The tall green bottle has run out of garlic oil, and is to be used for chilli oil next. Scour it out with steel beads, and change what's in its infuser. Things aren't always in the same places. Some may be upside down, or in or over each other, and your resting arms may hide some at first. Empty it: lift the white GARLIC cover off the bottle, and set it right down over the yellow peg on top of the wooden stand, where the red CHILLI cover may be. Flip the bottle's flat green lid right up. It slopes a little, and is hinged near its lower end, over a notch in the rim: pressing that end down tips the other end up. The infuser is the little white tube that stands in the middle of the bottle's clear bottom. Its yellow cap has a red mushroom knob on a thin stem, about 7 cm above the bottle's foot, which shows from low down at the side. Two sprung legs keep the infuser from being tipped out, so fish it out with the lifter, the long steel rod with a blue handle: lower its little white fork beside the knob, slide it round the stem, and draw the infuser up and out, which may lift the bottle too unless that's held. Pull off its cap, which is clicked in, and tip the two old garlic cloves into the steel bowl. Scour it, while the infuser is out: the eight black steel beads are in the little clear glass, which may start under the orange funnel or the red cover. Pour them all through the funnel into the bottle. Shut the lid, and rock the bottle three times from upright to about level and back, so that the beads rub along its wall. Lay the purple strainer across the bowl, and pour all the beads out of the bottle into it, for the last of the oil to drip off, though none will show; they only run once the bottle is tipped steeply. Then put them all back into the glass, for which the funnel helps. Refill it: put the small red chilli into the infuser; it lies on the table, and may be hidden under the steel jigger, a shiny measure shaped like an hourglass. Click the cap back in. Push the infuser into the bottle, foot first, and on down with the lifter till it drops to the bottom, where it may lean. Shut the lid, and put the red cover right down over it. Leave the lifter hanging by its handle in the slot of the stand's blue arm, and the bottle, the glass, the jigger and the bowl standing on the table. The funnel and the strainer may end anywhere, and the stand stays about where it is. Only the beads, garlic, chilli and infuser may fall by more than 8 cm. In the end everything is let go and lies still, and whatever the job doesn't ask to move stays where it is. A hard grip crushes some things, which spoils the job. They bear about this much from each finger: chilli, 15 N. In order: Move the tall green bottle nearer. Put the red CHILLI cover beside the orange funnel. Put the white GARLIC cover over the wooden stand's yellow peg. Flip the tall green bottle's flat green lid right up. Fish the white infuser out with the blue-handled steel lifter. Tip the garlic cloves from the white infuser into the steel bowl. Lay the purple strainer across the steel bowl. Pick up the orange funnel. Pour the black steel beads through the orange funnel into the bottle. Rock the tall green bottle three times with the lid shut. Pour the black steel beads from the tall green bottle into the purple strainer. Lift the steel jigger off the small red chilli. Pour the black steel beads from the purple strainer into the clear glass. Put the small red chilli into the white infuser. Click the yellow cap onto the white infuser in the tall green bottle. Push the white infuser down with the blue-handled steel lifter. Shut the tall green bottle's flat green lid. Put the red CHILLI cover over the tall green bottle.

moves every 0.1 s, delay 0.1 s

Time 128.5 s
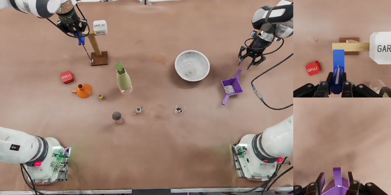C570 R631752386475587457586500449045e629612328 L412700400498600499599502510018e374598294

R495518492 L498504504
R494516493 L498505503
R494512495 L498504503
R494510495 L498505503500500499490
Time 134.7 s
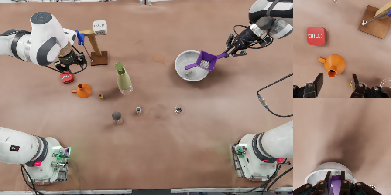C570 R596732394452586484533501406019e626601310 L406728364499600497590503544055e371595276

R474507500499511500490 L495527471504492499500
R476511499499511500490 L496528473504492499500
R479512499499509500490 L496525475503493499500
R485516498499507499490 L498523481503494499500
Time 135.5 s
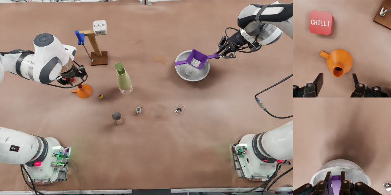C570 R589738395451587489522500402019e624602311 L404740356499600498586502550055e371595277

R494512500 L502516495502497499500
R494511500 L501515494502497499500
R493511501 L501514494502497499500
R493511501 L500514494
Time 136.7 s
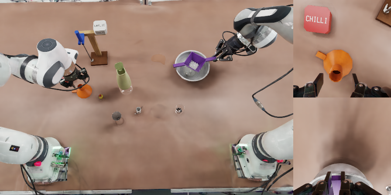C570 R587743395451586489521500402019e622604315 L405746356500600500585500552055e373595282

L498501498
hold
L499498501
L500498501
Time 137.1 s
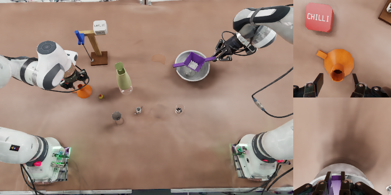C570 R587743395451586489521500402019e622604315 L404747355500600500585500553055e373595282

L501498500
L501498500
L501498500
L500498500
L500498501
L500498501
L500498501
L500498501
R499503497500501501490 L500505500
R499506496500502502490 L499512500
R499509494 L499516499499501501500
R500509493 L499517498
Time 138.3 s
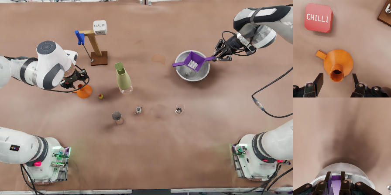C570 R586744395449586490520500402019e622604316 L404747355501600501585499553055e373595282

R501510494 L499520498
R501509495 L499520499
R501509496 L498521499
R500509496 L498521499
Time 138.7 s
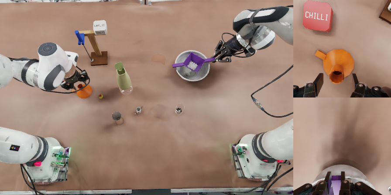C570 R587746395449585490519500402019e622605317 L404749355501600500585499553055e374596285

R500507496 L497518500
R499507496 L497518500
R499507496 L497517500
R499506497 L498515500
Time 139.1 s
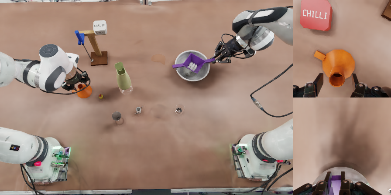C570 R587748394449585490519500402019e621605318 L404752355501600500585499553055e374596288

R499504497 L498513500
R498503497 L498511500
R498502497 L498510500
R498502497 L498510500
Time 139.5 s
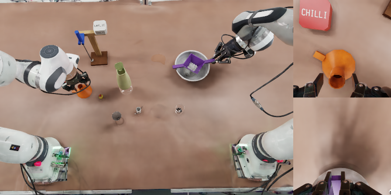C570 R587748394449586490519500402019e621606318 L404753354501600500585499552055e374597289

R498502497 L498510500
R499502497 L499509500
R500501497 L499507501
R501501498 L500504501
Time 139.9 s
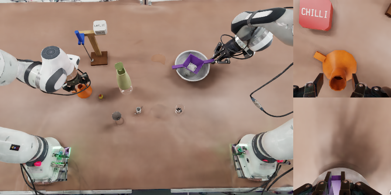C570 R586749394449586490520500402019e621606318 L404755354500600499585501552055e375597291

R502500499 L500500503
L501498503
L501497503
L500498501
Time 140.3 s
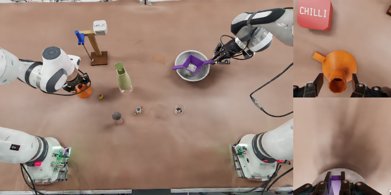C570 R587749394450586490519500402019e621606318 L404755355500600500585500552055e375598292

hold
hold
hold
hold
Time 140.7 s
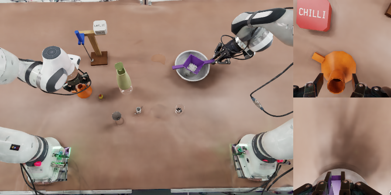C570 R587749394449586490519500402019e621606318 L404755355500600500585500552055e375598292

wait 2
L499499499500501500460
L499499499500501500460
L500499499500501500460
L500499499500501500461
